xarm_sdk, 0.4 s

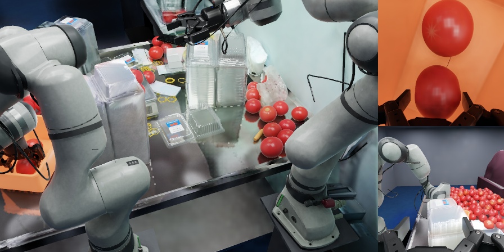R 403 9 494, 0 98 -21, 100 0 -1, 88. L 429 564 38, 0 1 -100, -9 -100 0, 88. Camera -538 251 1007, 70 -22 -68, -31 -95 0
right.set_servo_cartesian([402.9, 8.9, 494.2, -178.4, -77.9, 88.3])
right.set_gripper_position(848)
left.set_servo_cartesian([429.4, 563.6, 38.5, -179.7, 0.3, -5.0])
left.set_gripper_position(847)

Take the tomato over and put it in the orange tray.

right.set_servo_cartesian([403.0, 8.9, 494.2, -178.2, -77.8, 88.0])
right.set_gripper_position(850)
left.set_servo_cartesian([429.5, 563.1, 91.5, -179.6, 0.3, -5.0])
left.set_gripper_position(846)
